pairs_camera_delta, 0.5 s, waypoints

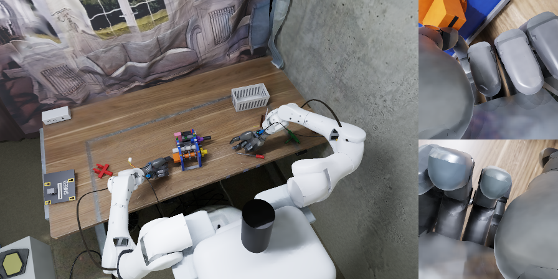R 118 32 1381, -90 42 8, -32 -53 -79, 38, tips -52 -141 233, -49 -188 232, -8 -128 156, 13 -124 144, 20 -139 139. L -178 93 1348, 93 -25 27, -17 35 92, 0, tips -43 167 217, -45 171 217, -16 144 139, 0 148 130, 17 150 127. Camera 1238, 0 -55 -83

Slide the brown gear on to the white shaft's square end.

R: position x=+127 y=-33 z=+18 rotation rx=+12.7 ry=+5.8 rz=-30.9 grip=+3 thumb thumb_x=+0 thumb_y=+0 thumb_z=+0 index index_x=+0 index_y=+0 index_z=+0 middle middle_x=+0 middle_y=+0 middle_z=+0 | L: rotation rx=-0.1 ry=+0.0 rz=+0.0 thumb thumb_x=+0 thumb_y=+0 thumb_z=+0 ring ring_x=+0 ring_y=+0 ring_z=+0 little little_x=+0 little_y=+0 little_z=+0
